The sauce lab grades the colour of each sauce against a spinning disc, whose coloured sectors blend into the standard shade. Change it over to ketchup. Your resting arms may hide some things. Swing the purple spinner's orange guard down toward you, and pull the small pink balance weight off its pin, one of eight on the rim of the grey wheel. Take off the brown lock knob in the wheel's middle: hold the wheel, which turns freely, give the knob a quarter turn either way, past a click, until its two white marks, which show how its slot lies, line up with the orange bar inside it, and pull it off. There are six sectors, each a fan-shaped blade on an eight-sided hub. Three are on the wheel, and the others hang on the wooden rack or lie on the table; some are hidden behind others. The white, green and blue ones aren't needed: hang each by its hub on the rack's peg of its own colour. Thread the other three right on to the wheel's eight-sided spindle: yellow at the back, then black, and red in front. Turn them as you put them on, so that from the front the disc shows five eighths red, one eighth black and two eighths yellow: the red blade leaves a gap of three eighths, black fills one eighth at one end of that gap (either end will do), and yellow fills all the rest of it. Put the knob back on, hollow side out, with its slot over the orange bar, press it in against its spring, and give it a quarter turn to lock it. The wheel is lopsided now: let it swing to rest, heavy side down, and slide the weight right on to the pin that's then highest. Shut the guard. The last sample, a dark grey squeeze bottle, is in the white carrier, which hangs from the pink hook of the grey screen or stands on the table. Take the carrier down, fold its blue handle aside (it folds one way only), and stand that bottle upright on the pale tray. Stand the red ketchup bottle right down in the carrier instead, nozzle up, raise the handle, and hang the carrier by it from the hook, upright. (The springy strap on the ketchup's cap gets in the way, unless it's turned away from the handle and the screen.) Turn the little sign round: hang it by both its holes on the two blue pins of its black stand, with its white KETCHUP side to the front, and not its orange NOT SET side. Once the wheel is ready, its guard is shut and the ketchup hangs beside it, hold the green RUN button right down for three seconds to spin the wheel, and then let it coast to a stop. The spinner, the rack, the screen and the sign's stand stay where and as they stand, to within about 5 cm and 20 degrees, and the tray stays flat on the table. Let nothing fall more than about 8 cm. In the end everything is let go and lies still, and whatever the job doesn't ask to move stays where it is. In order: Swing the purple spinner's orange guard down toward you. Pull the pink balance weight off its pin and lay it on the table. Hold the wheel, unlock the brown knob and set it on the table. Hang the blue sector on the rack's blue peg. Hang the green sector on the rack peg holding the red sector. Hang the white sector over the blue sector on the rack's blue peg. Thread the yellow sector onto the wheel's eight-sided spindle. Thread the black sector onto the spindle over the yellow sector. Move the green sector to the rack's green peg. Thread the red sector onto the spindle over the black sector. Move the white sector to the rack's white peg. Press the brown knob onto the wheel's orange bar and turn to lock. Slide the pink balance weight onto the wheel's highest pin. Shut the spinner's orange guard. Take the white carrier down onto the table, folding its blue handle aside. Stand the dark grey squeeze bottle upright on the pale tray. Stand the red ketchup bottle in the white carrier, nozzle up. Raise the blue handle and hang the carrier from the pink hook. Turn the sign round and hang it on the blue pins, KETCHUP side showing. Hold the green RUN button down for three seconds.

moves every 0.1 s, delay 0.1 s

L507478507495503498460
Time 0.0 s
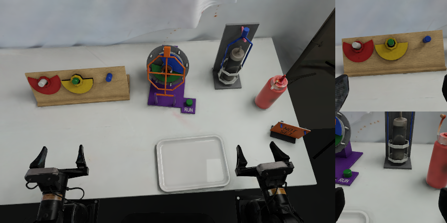C566 R567670300490526596599509508100 L413672296488519598599509510100

L513456513491507496460
L520441524489509495463
L523439531488509494482
L525447539487507495493
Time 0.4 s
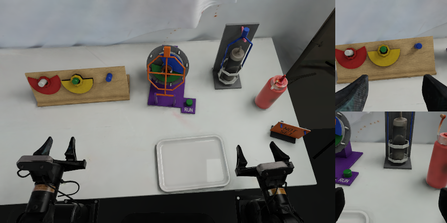C566 R567670300490526596599509508100 L418655302496529596600507502052

L528453544487506495500
L527465543489504496500
L524474539491502498500
L522480535492501499500
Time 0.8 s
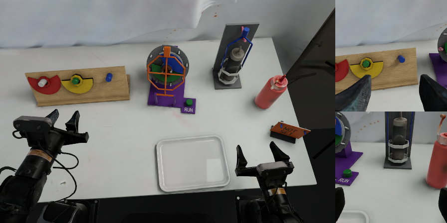C566 R567670300490526596599509508100 L427642316504540591600501495051

L516487525495501500500
L518489525495501500500
L521490528495501500500
L526489533494501499500
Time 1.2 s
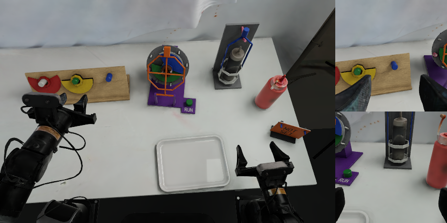C566 R567670300490526596599509508100 L433638325506546589600501493051

L520492526496500499500
L522494525496500500500
L525497527496500500500
L529495531496500500500
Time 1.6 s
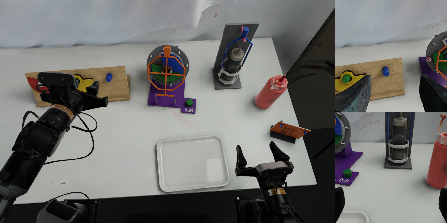C566 R567670300490526596599509508100 L440636335507550586600500492051

L523497524497500500500
L524500523497500500500
L528501524497500501500
L533502528496500501500
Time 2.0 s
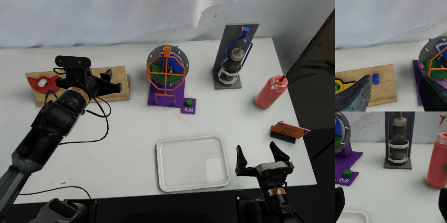C566 R567670300490526596599509508100 L449636343508553584600500491051

L525502521497500501500
L526504520
L529506521498499500500
L535507524497499500500
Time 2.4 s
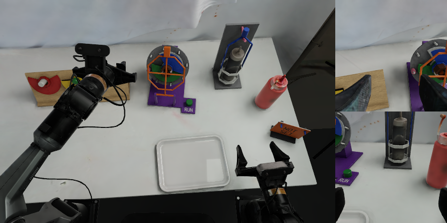C566 R567670300490526596599509508100 L458637351508556583600501490051

L527506518
L528508516
L531510516499499501500
L536512519498499501500
